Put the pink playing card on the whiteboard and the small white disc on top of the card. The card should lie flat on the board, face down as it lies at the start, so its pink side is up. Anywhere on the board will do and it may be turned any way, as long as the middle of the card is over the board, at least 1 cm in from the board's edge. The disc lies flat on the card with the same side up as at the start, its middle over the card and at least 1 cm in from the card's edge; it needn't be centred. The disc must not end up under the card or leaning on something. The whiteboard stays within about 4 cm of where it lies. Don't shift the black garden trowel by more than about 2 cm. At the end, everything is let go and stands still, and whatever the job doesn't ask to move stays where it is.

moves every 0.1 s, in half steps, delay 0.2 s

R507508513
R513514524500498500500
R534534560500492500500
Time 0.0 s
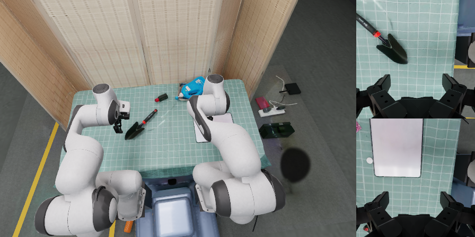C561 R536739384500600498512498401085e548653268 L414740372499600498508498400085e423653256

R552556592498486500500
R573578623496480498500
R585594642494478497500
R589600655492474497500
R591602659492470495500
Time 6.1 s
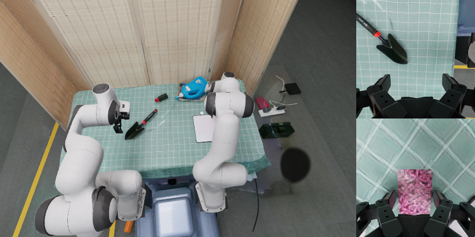C561 R577811457500600500566500425063e553678367 L414740372499600498508498400085e423653256

hold
R500500498500500500494
R502500496
R502498496500500500492
R500498496500500500494
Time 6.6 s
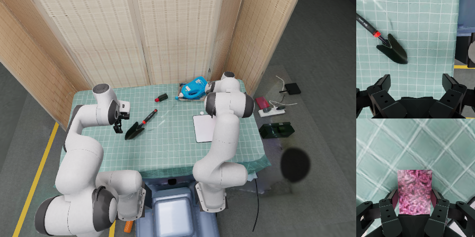C561 R577811458500600500566500425055e553678366 L414740372499600498508498400085e423653256

R500496496500500500485
R500494496500500500486
R500484496500500500486
R500472496
R500456496
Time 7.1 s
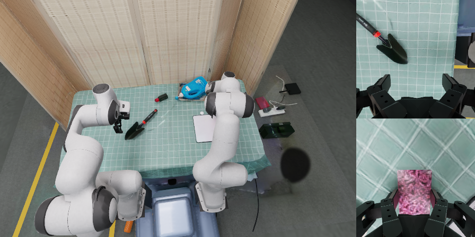C561 R577811458500600500566500425052e553678366 L414740372499600498508498400085e423653256

R499442494
R497438490
R498440484
R498454480
R498468478
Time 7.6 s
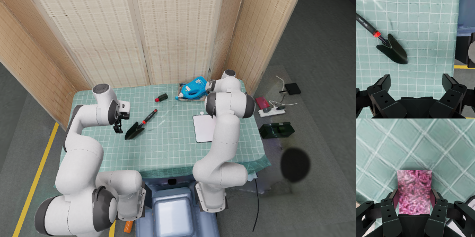C561 R577806460500600502566502425052e553676365 L414740372499600498508498400085e423653256

R499480476
R499484476
R500486478
R500486482
R502490484
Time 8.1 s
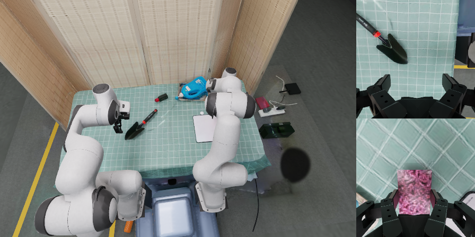C561 R577803459499600501566501425052e553674364 L414740372499600498508498400085e423653256

R502492486
R502492486
R502492486
R503492488
R503492488
R503492488
R503492488
R503492488
R503492488
R503492490
R503496494
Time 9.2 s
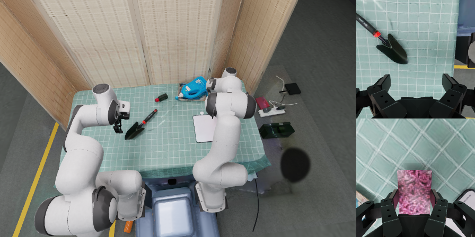C561 R576802458499600500566501425052e553674363 L414740372499600498508498400085e423653256

R502498496
hold
hold
hold
R499484494498496496490
R493470489498494498490
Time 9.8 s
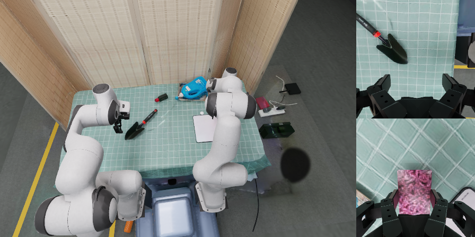C561 R576801457499600500566501425052e553672362 L414740372499600498508498400085e423653256

R459460455500482498490
R426456423500470500490
R390468389500452500490
R370478369502438500490
R364488362504432500490
